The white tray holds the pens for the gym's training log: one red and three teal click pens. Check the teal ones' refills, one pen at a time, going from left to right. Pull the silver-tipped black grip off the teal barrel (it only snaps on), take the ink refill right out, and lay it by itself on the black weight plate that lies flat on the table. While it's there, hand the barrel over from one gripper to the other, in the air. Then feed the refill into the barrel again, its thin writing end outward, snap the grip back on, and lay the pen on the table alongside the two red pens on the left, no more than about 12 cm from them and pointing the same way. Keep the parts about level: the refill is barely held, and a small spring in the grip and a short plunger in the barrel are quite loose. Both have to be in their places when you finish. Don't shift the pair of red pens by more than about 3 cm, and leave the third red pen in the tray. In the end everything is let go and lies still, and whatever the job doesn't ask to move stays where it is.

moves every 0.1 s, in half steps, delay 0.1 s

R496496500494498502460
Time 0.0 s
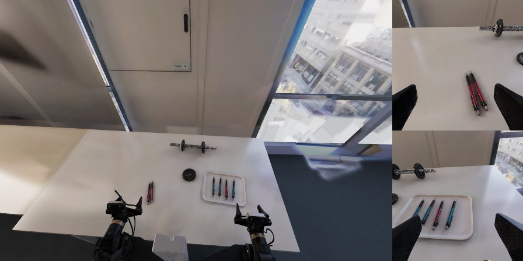C545 R567698317503532595600503495100 L419701327500540592600504498100

R490492503486496505460
R481484509475494512460
R477476513467494512464
R471474522463494514477
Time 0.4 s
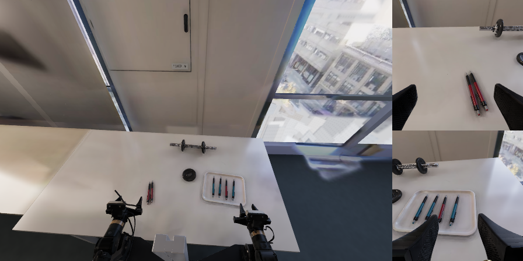C545 R565697318499543590600507498038 L419701327500540592600504498100

R468478526461494514492
R464486534461494512500
R462490538459496511500
R459498545456498509500
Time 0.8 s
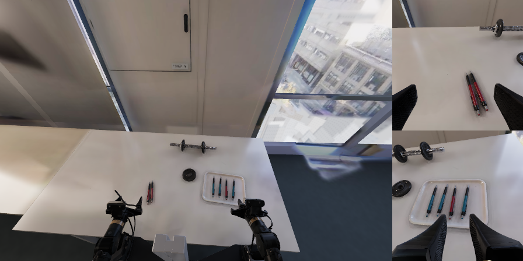C545 R559694322491560579599515500031 L419701327500540592600504498100

R459504551456500505500
R457514555456500501500
R453522555458500499500
R451532553460500497500
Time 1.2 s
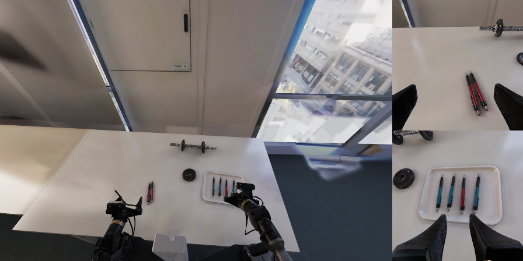C545 R550696331488580559598517496031 L419701327500540592600504498100

R449538551460502495500
R462532538470502494500
R464536534474502494500
R460544535473502492500
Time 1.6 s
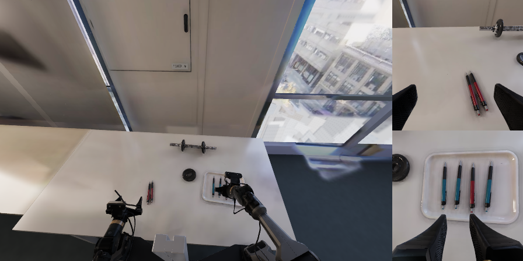C545 R543702338490590543599514492031 L419701327500540592600504498100

R460548533473500490500
R462550528475502490500
R467548522477502489500
R471544518481502489500
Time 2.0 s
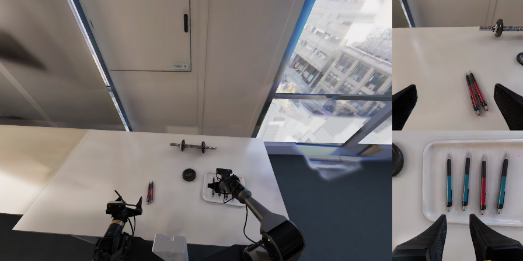C545 R535711343495596527599508490031 L419701327500540592600504498100

R477538515483502491500
R483530513488502493500
R489524509490500493500
R490520507492500495500
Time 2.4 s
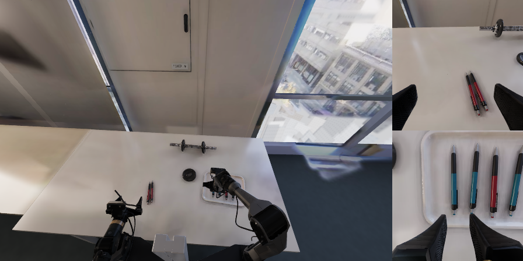C545 R531716345499598520599504489031 L419701327500540592600504498100

R492518504494500494500
R494516504494500494500
R494514504494500494500
R496514504496500494500
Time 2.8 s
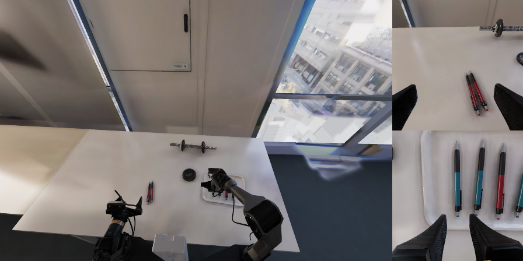C545 R529719346500599516599501489031 L419701327500540592600504498100

R498512504496500494500
R500508502
R502504502
R504502502
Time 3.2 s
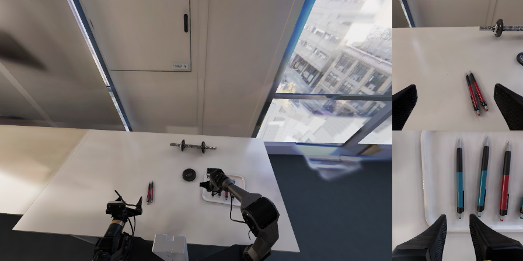C545 R528721346501599515599500488031 L419701327500540592600504498100

R504500502
R504500502
R504500502
R504500502
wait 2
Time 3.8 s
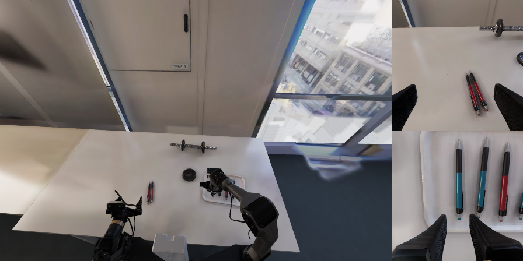C545 R529721346502599515599499489031 L419701327500540592600504498100

hold
hold
R502526508
R505552514500504500500
R507570516
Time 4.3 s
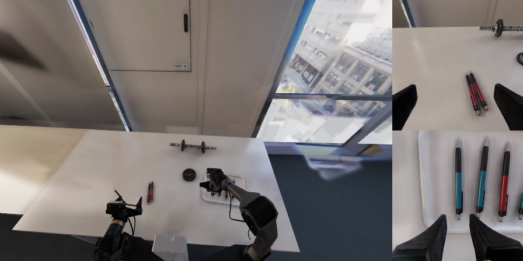C545 R529723347503599514599498489031 L419701327500540592600504498100

R509576513500506502500
R508558507
R506538504
R504520502
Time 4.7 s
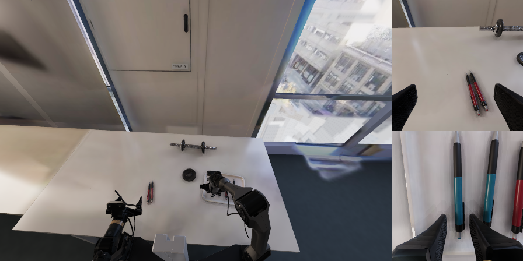C545 R529734348503599514599498487031 L419701327500540592600504498100

R504514502
R506510500502502500482
R506508498502502500482
R506506498500502500491
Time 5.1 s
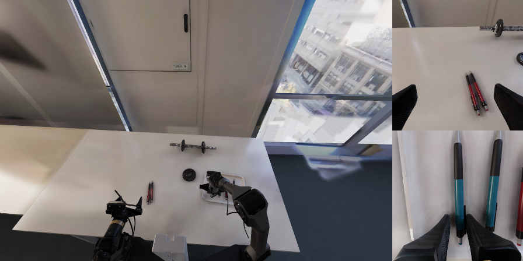C545 R529734349503599515599499486018 L419701327500540592600504498100

R506506496
R506506496
R506506496
R506506496500500500487
R504504494498500500487
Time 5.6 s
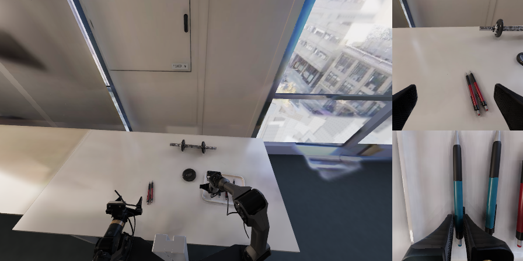C545 R529735350503599516599500486009 L419701327500540592600504498100

R504504494498500500492
R506504494498500498492
R504504494498500498492
R504496494 L510490501494504498460
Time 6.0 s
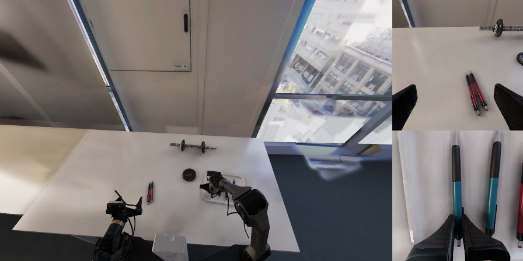C545 R529735350502599516599500486009 L419701327500540592600504498100

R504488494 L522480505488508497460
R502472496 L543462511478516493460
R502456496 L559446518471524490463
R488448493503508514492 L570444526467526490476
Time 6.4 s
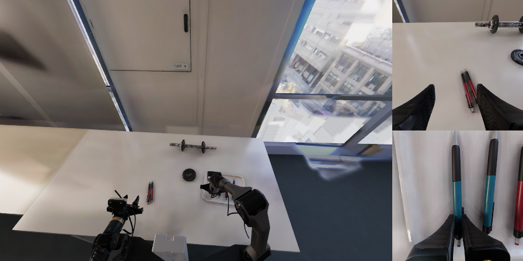C545 R531734348504599514599498486009 L422698327506548588600502493046

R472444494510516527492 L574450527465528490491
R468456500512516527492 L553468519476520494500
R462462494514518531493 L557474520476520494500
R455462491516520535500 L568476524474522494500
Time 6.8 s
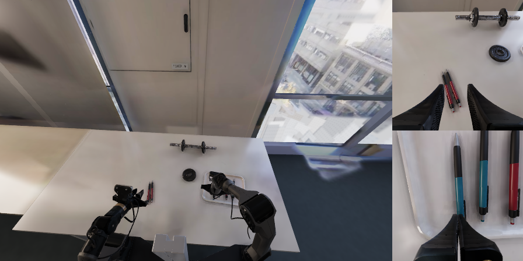C545 R529729344496599514597507478000 L433690331520562576598495479030

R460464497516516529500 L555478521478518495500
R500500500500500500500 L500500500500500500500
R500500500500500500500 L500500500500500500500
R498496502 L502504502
